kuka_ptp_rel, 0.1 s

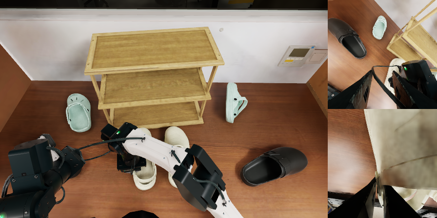R joints 56 133 113 -72 -5 46, 231 134 55, -9 2 -100, 18 -98 -4, 14. L joints 12 40 57 -63 0 -33, 197 288 256, 69 14 -71, 55 -74 38, 41. Camera -11 9 786, 59 1 -80, 2 -100 0

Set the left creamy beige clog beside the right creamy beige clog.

R: GRIP(42.3)
L: GRIP(41.8)
